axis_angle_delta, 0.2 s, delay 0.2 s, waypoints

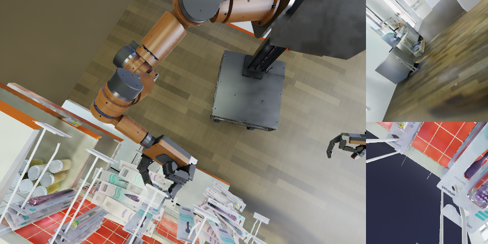R 795 -479 1032, 97 -17 18, -15 -98 -14, 13, tips -97 -81 141, -95 -108 136, -56 -106 134, -37 -90 44, -19 -109 35. L 468 447 663, 81 28 -52, 25 -96 -13, 85, tips -94 67 155, -128 156 153, -104 176 151, -37 91 42, -19 109 35. Base. Head -29 29. Camera 645 -430 1605, -18 -4 -98, -22 98 0

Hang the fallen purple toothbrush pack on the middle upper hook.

right position: 0.4 -0.2 -0.1; rotation: 0.87 0.16 0.46 0.1; gripper: 1.1; thumb: 0.1 0.0 0.0; index: 0.0 0.0 0.0; middle: -0.1 -0.1 0.0; ring: -0.1 -0.1 -0.2; little: 0.0 0.0 -0.1
left position: 0.0 0.0 0.0; rotation: 0.65 -0.72 0.24 0.3; gripper: 8.5; thumb: 0.1 0.0 0.0; index: 0.0 0.0 0.0; middle: 0.0 0.0 0.0; ring: 0.0 0.0 0.0; little: 0.0 0.0 0.0
base: 0.0 0.0 0.0
head: 0.4 0.0
